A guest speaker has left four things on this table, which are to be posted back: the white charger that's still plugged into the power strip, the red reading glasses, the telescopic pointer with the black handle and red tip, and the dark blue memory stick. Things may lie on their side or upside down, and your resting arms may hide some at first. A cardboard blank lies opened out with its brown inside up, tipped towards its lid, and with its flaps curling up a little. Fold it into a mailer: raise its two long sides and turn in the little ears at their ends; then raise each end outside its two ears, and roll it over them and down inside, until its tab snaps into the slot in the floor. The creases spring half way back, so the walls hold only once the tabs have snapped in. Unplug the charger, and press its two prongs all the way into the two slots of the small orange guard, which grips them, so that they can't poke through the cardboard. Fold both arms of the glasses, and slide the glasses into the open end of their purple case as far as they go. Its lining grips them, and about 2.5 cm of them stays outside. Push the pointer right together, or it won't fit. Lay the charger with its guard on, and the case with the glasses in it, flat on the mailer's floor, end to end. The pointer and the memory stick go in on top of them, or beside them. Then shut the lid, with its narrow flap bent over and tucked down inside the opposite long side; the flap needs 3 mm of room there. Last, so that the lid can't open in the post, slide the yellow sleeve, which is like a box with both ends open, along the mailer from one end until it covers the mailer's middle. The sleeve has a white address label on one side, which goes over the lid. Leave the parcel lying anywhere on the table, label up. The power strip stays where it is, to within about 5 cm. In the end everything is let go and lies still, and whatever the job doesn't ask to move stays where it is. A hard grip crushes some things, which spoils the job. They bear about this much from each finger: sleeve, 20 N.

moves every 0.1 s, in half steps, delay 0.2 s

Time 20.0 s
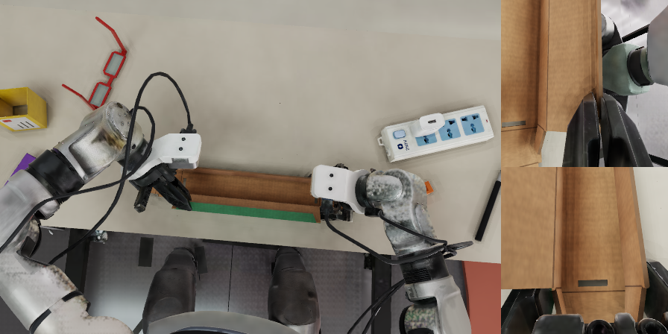C579 R524714279432573506510502599051e564676231 L480695271554566447490443419002e431650260

L499510490
L499510490
L499510490
L499510492
L499510492
L501510490
L501510492
L499510492
L499510490
L499510492496502503522
L499510492496502503522
L499508494498500502515
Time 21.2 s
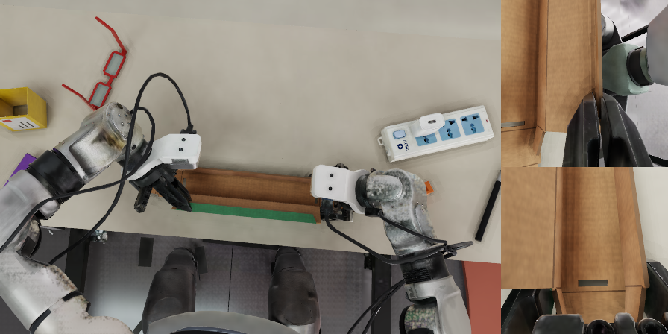C579 R524714279432573506510502599051e564676231 L480696271554565447490442419002e431650260

L498506498
L498504500
hold
hold
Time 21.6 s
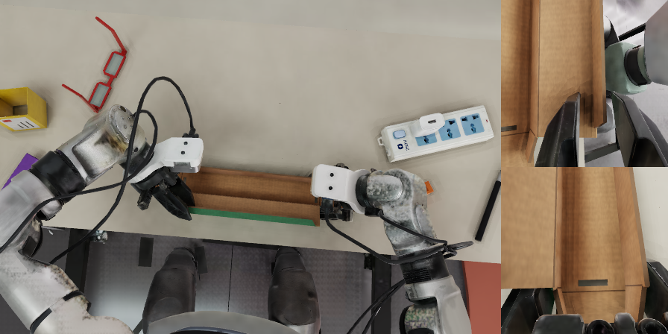C579 R524714279432573506511502599051e564676231 L480696269553564445489441420023e431650260

L478498505
L459494510
L445492513512502498500
L444492522526502497500
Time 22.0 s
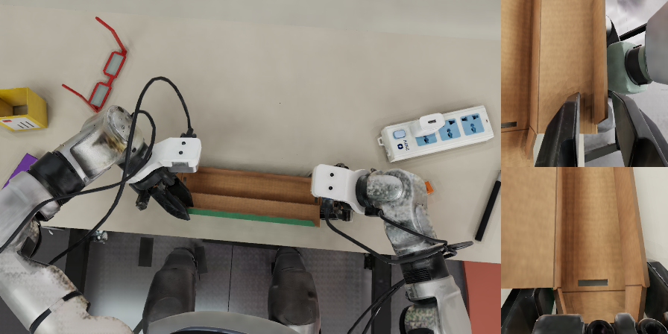C579 R524714279432573506511502599051e564676231 L478697269553565445490441420023e430650259

L454496534537502493522
L470496544545504490522
L481502555549504487530
L486506562549502489520
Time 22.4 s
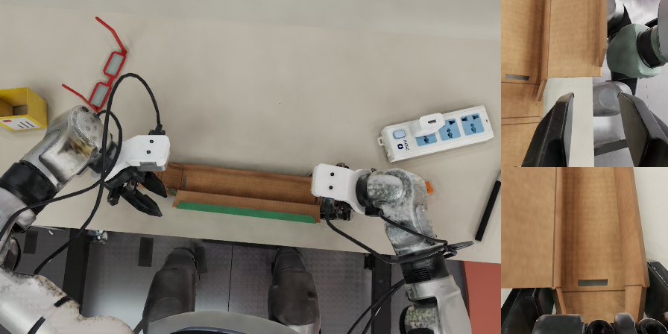C579 R524714279432573507512502599051e564676231 L468697273554571455491451413038e426649255

L494502545535500491511
L505506538533500494506
L512512531531500494500
L514516530531502492500
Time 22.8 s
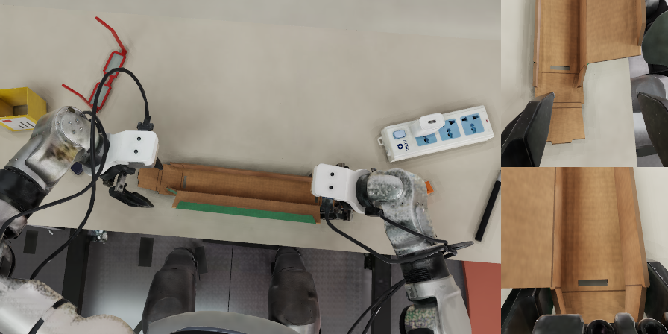C579 R524714279432573507512502599051e564676231 L466700280557577471489473404064e424649253

L513504520521502493500
L514502516517502494500
L514502512516502496500
L513504508516502496500
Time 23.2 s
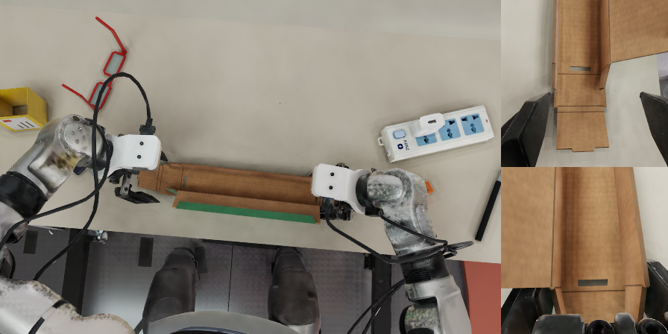C579 R524714279432573507512502599051e564676231 L467704283559579482489485402067e423651252

L515502508516502496500
L515502508514502496500
L513502508514502496500
L511500507512502496500
